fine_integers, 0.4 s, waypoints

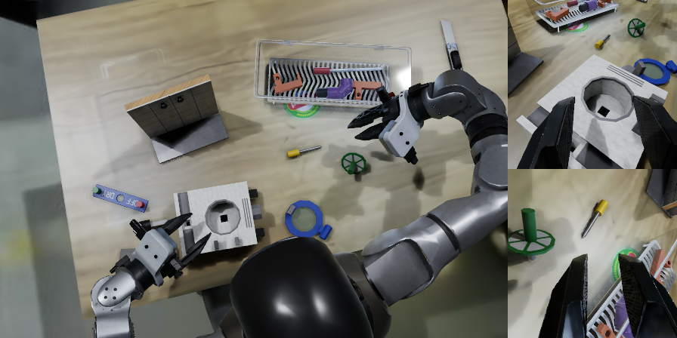R 204 -239 90, 18 74 -65, 81 27 53, 21. L 180 82 111, 25 -89 -38, -95 -30 9, 42. Camera 100 19 931, 15 -8 -99, -46 -89 0
20450,-23892,8956,-13310,-23083,-11742,2087,18050,8213,11096,17618,-12130,11041,4192

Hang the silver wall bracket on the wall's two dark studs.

20443,-23871,8948,-13309,-23081,-11744,2162,14873,15635,8918,20902,-8874,13249,4202
